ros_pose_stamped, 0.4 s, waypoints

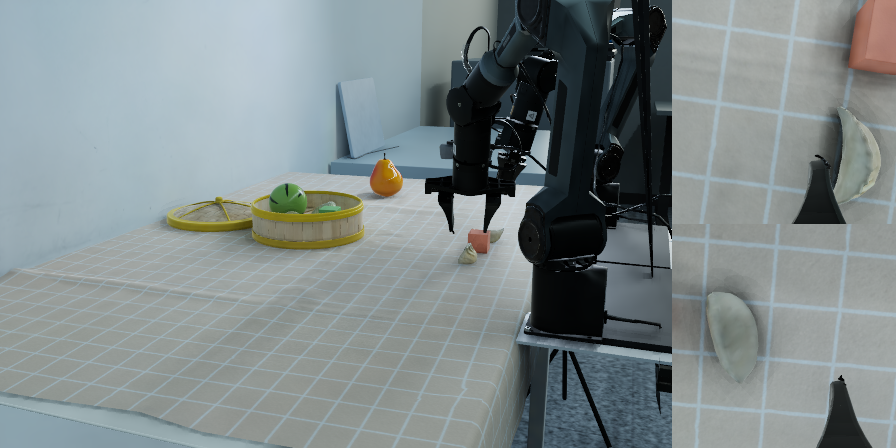R 155 -185 92, 24 3 -97, 15 -99 1, 41. L 173 41 68, 7 -33 -94, -98 -18 0, 49. Camera -70 1241 368, 36 -90 -24, -93 -37 -1
right_pose: {position: {x: 0.1551, y: -0.1851, z: 0.0919}, orientation: {x: -0.990, y: -0.075, z: -0.123, w: 0.007}}
right_gripper: {position: 0.0411}
left_pose: {position: {x: 0.1730, y: 0.0412, z: 0.0683}, orientation: {x: 0.757, y: -0.630, z: 0.134, w: 0.109}}
left_gripper: {position: 0.0488}

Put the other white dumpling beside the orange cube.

right_pose: {position: {x: 0.1552, y: -0.1851, z: 0.0919}, orientation: {x: -0.990, y: -0.075, z: -0.123, w: 0.006}}
right_gripper: {position: 0.0420}
left_pose: {position: {x: 0.1826, y: 0.0476, z: 0.1058}, orientation: {x: 0.780, y: -0.550, z: 0.245, w: 0.172}}
left_gripper: {position: 0.0701}
